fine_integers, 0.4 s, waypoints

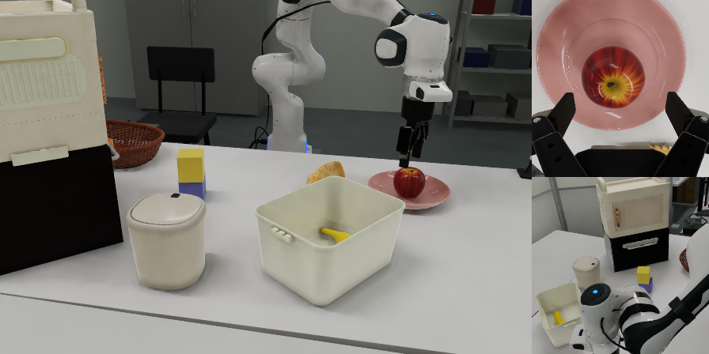R 466 415 98, 3 -1 -100, 94 -34 4, 88. Camera 1601 358 542, -88 -24 -41, -27 96 0
46628,41489,9847,25527,17812,343,8820

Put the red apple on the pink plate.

46155,41886,17718,25709,18038,-17,8820
